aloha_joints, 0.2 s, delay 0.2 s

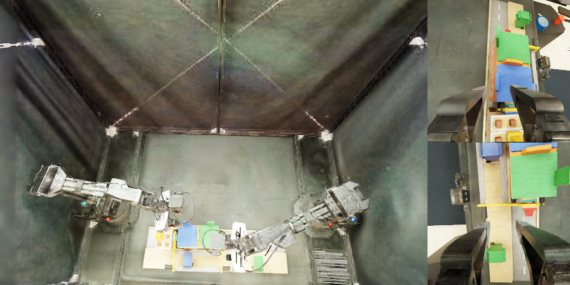R joints 24 3 -7 -6 70 27, -176 -40 259, -8 39 -92, 100 -1 -9, 32. L joints -8 -31 40 -11 39 -8, -69 141 216, -20 -63 -75, -97 -1 26, 33. Camera -224 7 1240, 44 1 -90, 3 -100 0
[-0.133, -0.533, 0.707, -0.186, 0.681, -0.133, 0.60, 0.420, 0.052, -0.126, -0.098, 1.224, 0.475, 0.58]

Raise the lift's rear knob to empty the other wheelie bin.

[-0.139, -0.510, 0.710, -0.194, 0.664, -0.126, 0.58, 0.570, 0.153, -0.262, -0.167, 1.371, 0.606, 0.59]
